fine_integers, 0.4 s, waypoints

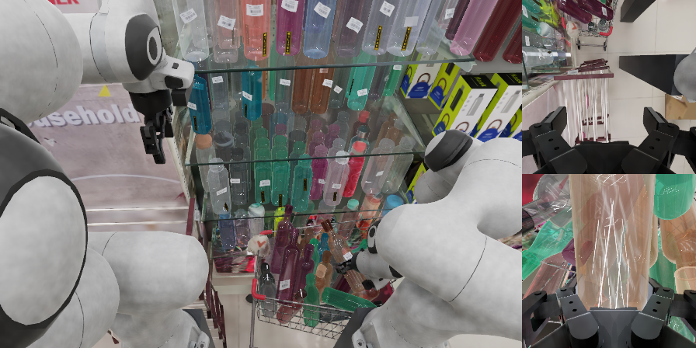R 386 -287 -378, 49 23 -84, -52 85 -7, 63. L 316 252 280, -7 -1 -100, -100 0 7, 85. Camera -215 48 768, 68 -1 -74, -1 -100 0
38579,-28734,-37755,-7179,24735,1139,6346,31641,25212,28041,21778,-21845,-623,8498

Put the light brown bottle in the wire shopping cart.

37589,-27671,-38677,-7362,24821,1535,2399,31637,25213,28038,21777,-21844,-625,8500
